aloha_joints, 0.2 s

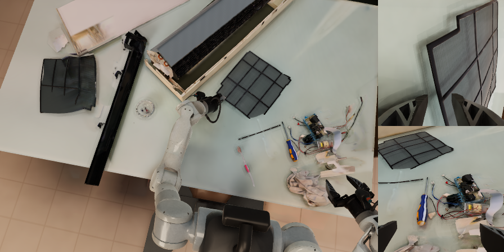R joints -145 -61 168 -131 36 44 64, 249 -395 227, 74 32 -59, 40 -92 0, 80. L joints 64 -75 -75 -73 -112 37 39, 578 80 21, 58 -59 -56, 39 -40 83, 23. Camera 87 158 1306, 25 5 -97, 18 -98 0
[1.125, -1.304, -1.316, -1.275, -1.954, 0.641, 0.689, 0.29, -2.538, -1.072, 2.939, -2.290, 0.623, 0.768, 1.111, 1.00]

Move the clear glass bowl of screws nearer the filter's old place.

[1.129, -1.303, -1.318, -1.284, -1.958, 0.642, 0.693, 0.30, -2.538, -1.072, 2.939, -2.290, 0.623, 0.768, 1.111, 1.00]
